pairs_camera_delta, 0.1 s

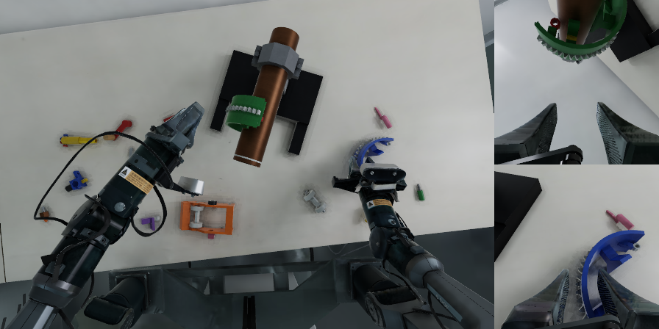R 290 -5 642, 5 -71 70, 100 4 -3, 36. L -101 -89 445, 53 -79 32, -54 -2 84, 50. Camera 696, -1 -2 -100

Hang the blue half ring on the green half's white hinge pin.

R: position x=+2 y=-6 z=-3 rotation rx=+1.2 ry=-0.4 rz=+1.0 grip=+1 | L: position x=+0 y=+0 z=+0 rotation rx=+0.0 ry=-0.1 rz=+0.0 grip=+1
